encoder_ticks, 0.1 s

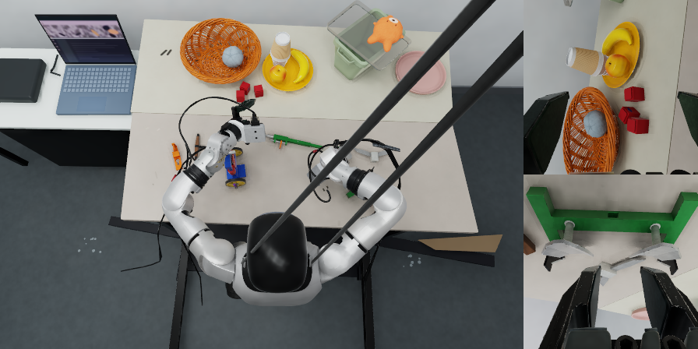R joints -107 -68 106 -14 -5 26 73, 307 -214 94, 25 -43 -87, 86 51 0, 31. L joints -77 56 -55 4 -10 19 -26, 434 59 181, 75 -53 -39, -52 -12 -85, 81. Camera -37 39 1046, 31 0 -95, 1 -100 1
833,1278,3258,1891,1990,2348,2882,31,1169,2681,1417,2097,1939,2263,1749,81

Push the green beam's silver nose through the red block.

830,1279,3259,1892,1992,2350,2882,32,1116,2647,1294,2142,2108,2149,1706,82
